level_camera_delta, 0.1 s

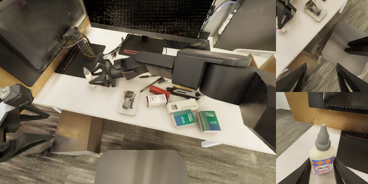R -190 414 305, -96 24 -13, -14 -4 99, 40. L -217 291 73, 43 87 24, 49 0 -87, 56. Base. Camera 461, 0 87 50, 100 0 0

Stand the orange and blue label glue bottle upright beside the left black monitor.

R500510498499500500460 L500500500500500500501 B500500500
